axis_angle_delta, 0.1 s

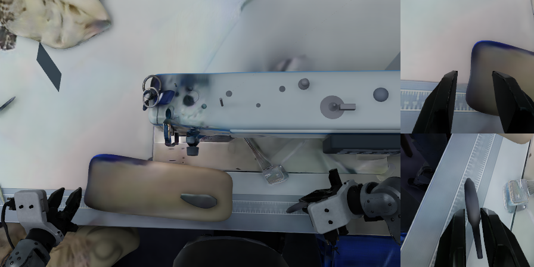R 148 -113 40, -11 67 -74, 93 34 17, 13. L 145 342 65, 75 -11 -65, 4 -98 21, 33. Camera 152 3 861, 15 11 -98, 5 -99 -10

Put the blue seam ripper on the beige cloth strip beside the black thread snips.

right position: 0.0 0.1 0.4; rotation: 0.79 -0.37 0.50 1.1; gripper: 0.6
left position: 0.0 0.0 0.0; rotation: -0.68 -0.08 -0.73 0.1; gripper: 3.3
